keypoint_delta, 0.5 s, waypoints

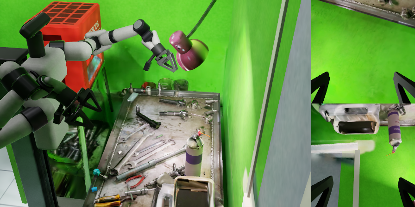R -202 676 979, 76 64 -11, 16 -1 99, 89. L 86 751 1476, 65 66 -38, 16 37 91, 89. Camera 1077, 0 54 84, 100 0 0

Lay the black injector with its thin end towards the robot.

L531556480491509502475524500
